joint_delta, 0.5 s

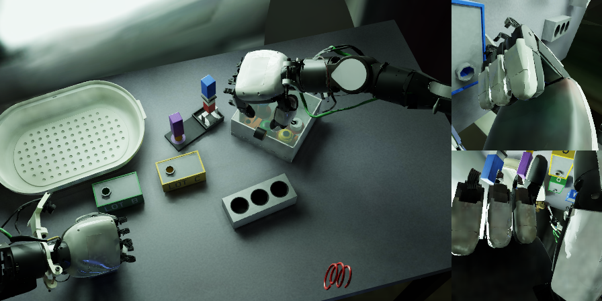R joints -11 -66 73 -138 15 63, 496 -100 124, -31 38 -87, -76 -64 -1, 33, tips 41 102 69, 45 44 74, 24 75 5, 38 73 -10, 51 70 -25. L joints 65 -57 86 65 -72 61, 398 261 27, -1 -1 -100, -8 -100 1, 51, tips 33 -107 77, 36 -30 80, 22 -73 12, 37 -72 -1, 51 -71 -14. Camera -18 164 1008, 46 -17 -87, -35 -94 0

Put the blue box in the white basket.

R500500500500500500506t500499500i500501500r500500500 L343563467600550347482r500500500
